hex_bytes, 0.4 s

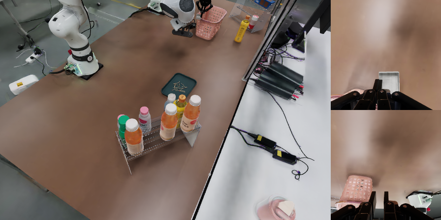R 171 630 1139, 15 70 70, -98 0 21, 16. L 312 652 1367, -10 97 -21, -98 -6 21, 1. Camera 884, 5 81 59, 100 -6 0

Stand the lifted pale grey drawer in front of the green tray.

805806802800800800D01C2598691D8277E480AFDC
